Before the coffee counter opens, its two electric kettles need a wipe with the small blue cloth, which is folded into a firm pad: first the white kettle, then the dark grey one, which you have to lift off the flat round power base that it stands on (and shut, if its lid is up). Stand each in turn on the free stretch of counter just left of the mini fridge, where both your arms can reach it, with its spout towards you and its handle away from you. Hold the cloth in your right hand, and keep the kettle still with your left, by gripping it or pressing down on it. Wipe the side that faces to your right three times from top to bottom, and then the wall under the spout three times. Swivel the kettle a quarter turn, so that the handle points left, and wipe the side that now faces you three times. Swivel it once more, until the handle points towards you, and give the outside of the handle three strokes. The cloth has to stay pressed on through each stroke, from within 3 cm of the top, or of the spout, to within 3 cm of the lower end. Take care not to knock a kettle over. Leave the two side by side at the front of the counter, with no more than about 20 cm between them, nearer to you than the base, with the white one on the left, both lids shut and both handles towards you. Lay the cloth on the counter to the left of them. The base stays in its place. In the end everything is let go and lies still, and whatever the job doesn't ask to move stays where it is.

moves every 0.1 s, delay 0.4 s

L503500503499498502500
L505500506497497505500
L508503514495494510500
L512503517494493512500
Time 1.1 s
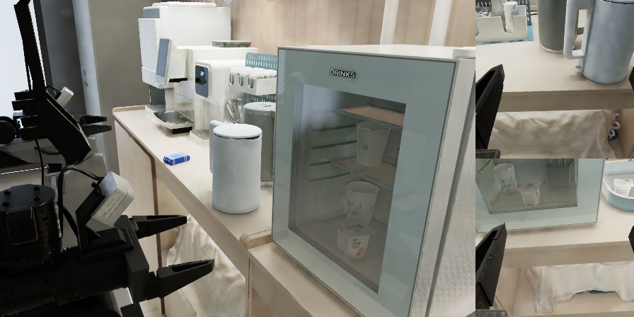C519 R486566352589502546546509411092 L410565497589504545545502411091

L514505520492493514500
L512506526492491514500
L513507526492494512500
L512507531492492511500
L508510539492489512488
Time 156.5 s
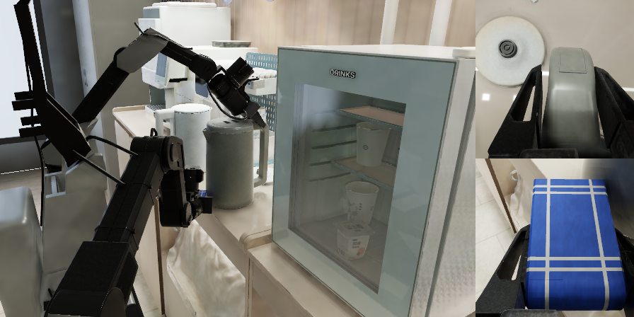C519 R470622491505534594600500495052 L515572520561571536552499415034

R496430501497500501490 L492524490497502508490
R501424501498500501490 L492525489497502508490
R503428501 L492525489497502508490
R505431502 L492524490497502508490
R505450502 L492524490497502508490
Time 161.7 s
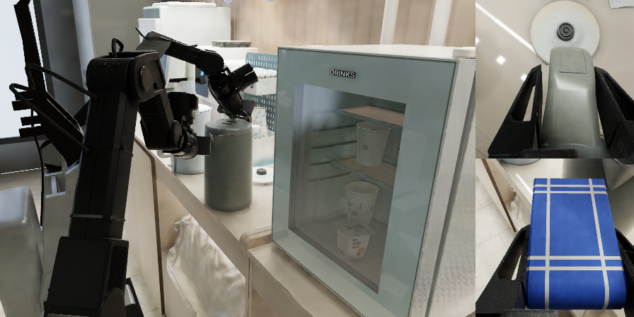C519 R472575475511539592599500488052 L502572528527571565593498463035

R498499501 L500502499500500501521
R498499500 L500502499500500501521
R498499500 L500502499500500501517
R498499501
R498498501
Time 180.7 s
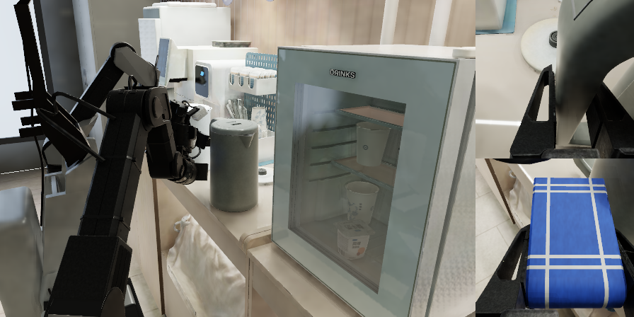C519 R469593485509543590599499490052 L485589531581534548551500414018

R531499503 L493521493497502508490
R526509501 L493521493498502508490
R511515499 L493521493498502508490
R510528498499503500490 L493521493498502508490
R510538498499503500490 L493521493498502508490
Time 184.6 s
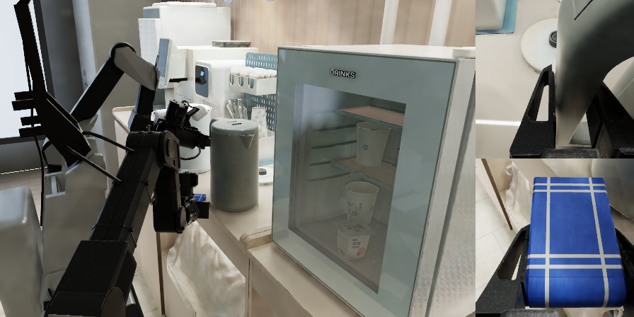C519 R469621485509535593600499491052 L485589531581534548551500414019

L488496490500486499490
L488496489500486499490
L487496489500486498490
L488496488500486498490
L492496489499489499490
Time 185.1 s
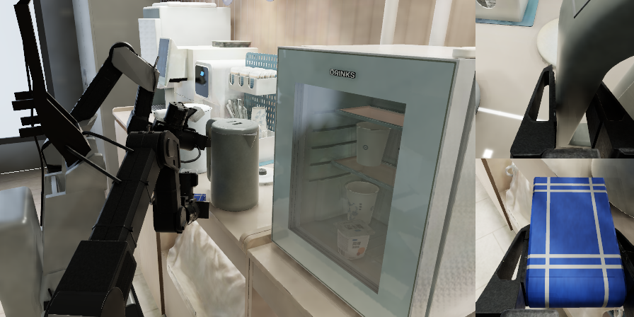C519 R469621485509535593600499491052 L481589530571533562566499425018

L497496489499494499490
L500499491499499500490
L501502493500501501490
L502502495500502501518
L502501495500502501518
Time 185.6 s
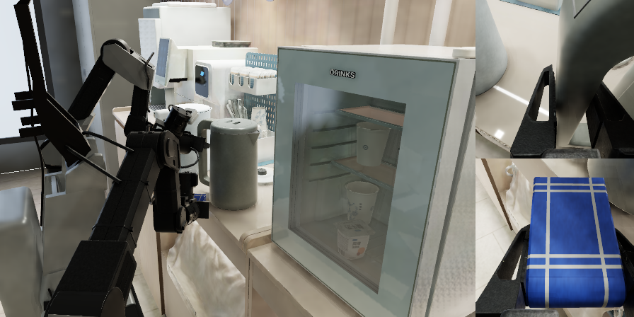C519 R469621485509535593600499491052 L474589526553534578583499444018

L502501496499502501514
hold
hold
L500498499
hold
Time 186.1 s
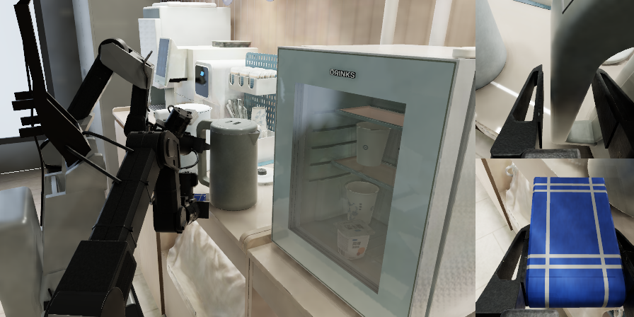C519 R469621485509535593600499491052 L474590525553534578583499444034

hold
hold
hold
hold
L497498495
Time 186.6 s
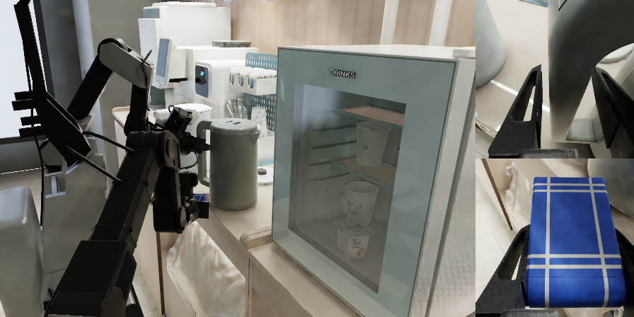C519 R469621485509535593600499491052 L474590524553535577583500444034

L494496491
L490493484
L486491480
L485490477
L485490477
L488491481499503502500
L491491486498506504500
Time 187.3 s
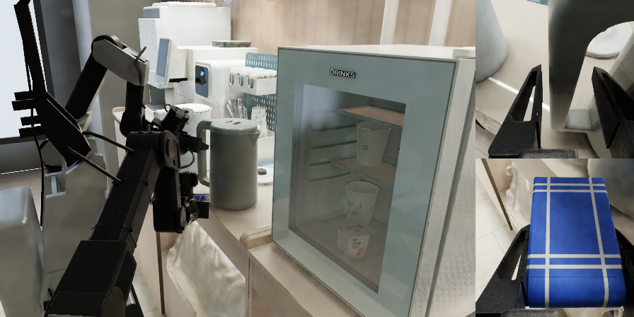C519 R469621485509535593600499491052 L471588520553535577583499444034

L494490491496508506520
L496490493495509507520
L498486494495509507511
L498484496495510507500
L499481495495512506500
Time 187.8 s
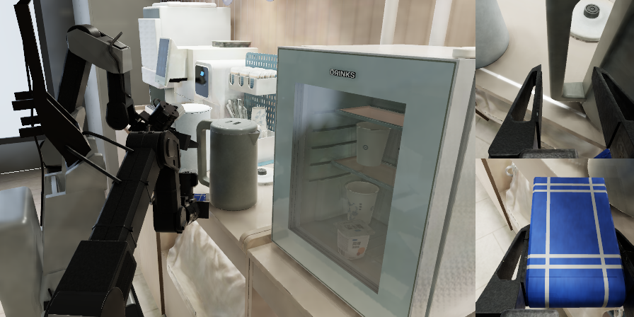C519 R469621485509535593600499491052 L466584511555540573579502439039

L499479496495512506500
L500476495495514506500
L501474495495516506500
L502473495496517505500
L503473496496517505500
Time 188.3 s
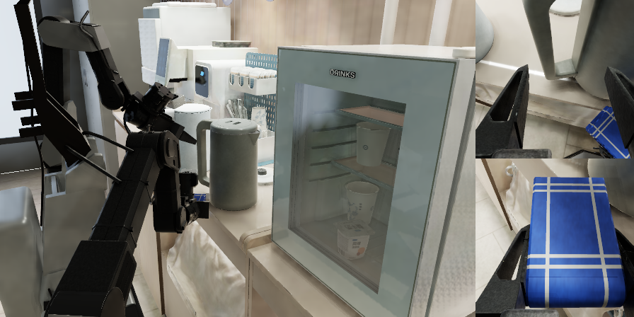C519 R469621485509535593600499491052 L464578507562555556564506423054

L504476499497517504500
L506477502498518503500
L506481506498517503500
L508482510498517503500
L510486514498517503500
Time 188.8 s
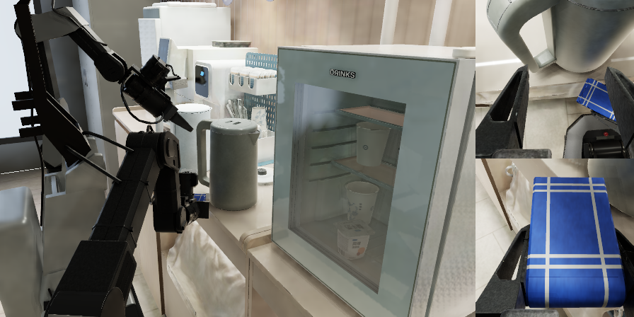C519 R469621485509535593600499491052 L465568502568567529534506406054

L511489517498517502500
L513494520498519501500
L514497522498520500500
L515503523497520499500
L515507522497520498500
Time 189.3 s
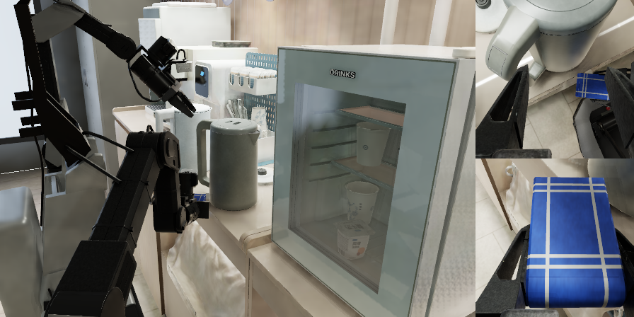C519 R469621485509535593600499491052 L468559504570571501498504400054

L513512519496518498500
L511514516496517498500
L507512511497512499500
L505509507498508499500
L502504503499504499500
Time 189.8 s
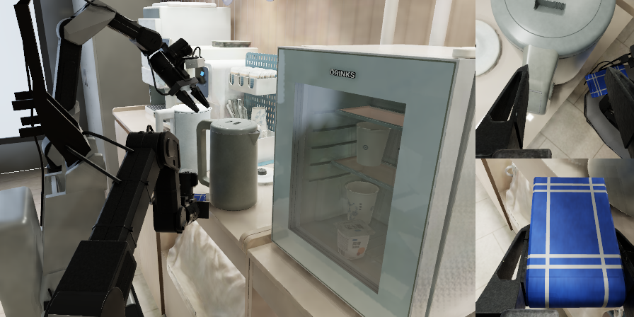C519 R469621485509535593600499491052 L474558512567569471459502409054

L501501503
L500501502
hold
hold
hold
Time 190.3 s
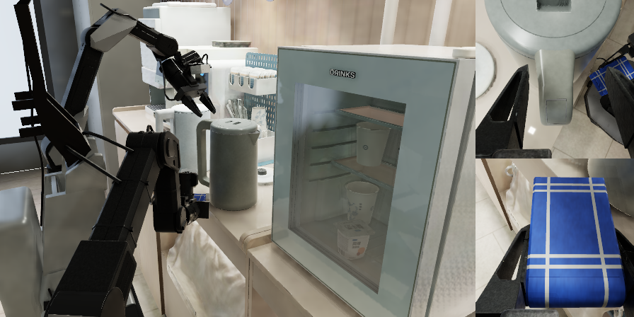C519 R469621485509535593600499491052 L477562515562566458444500417054

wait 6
R494494494 L501504504501499501500
R487488488 L502509508501498502500
R479474483 L502514505502498503500
R472463480 L503516501502499503500
R471453487502497500490 L503516497502500504500
R474450495504496500490 L503518495502501504500
R484448503505497500490 L502514496501501503500
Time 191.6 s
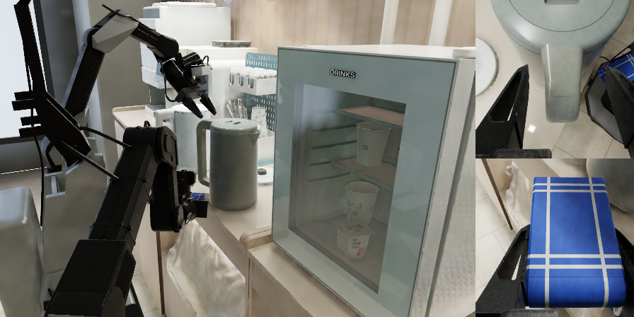C519 R467618482510535593599499489052 L477564517562567459445500417054

R491448506504498500490 L502511497501500503500
R497445505505499499490 L501505498
R500441502506499499490 L500502497
R499455499505500499490 L500501498500500500460
R496469497503501499490 L500500498500500500460
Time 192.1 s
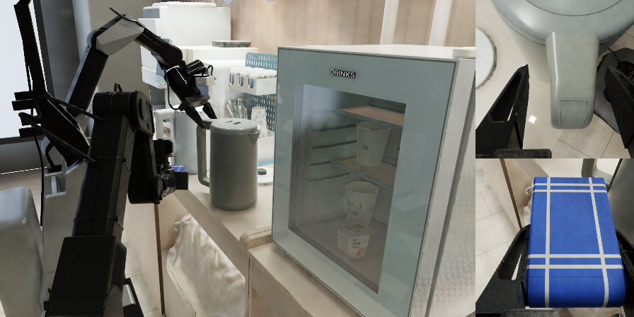C519 R456595478506529596600500494052 L478571517559571462445500416054

R497489498 L500497496500497500460
R498500499 L500494494501494498466
R499504500 L498494490501488498466
R499504500 L496494487501484499466
R499504500 L494494483501482499490
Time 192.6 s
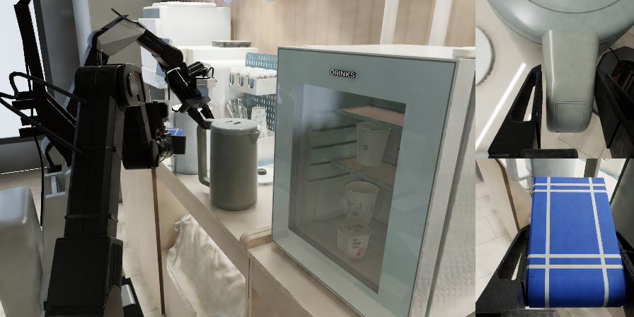C519 R455572479506519598600500494052 L478572516559571462446500416034

R499504500 L494494482500480498490
R499503500 L495494480501480498490
L496494479501481498490
L499494478501481497490
L501493479501481497490
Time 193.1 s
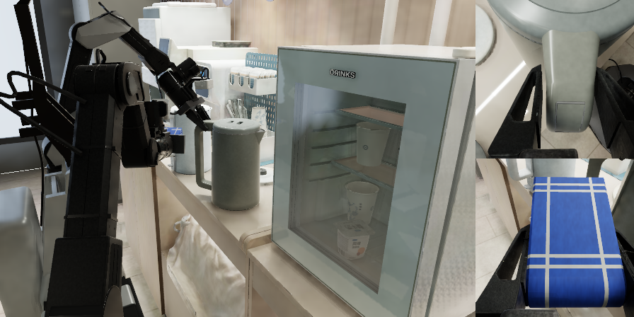C519 R455572479506520598600500494052 L478572511566572479471499404034

L503493478500481498490
L505493478500481497490
L506493478500481497490
L506493478500482497490
L507494481500487498490
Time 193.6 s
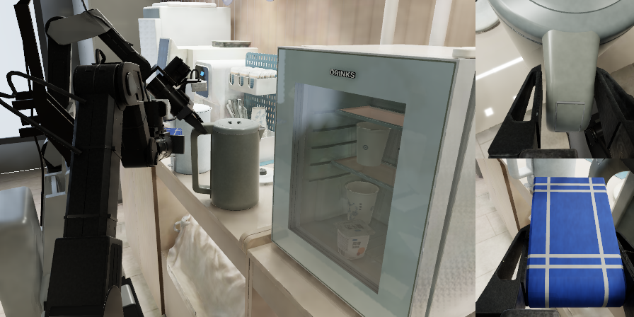C519 R455572479506521598600500494052 L476572503569572506510499401034

L508494485500491498490
L504498491501496499490
L500502495501500501490
L493512496500502505490
L486521495499502510490
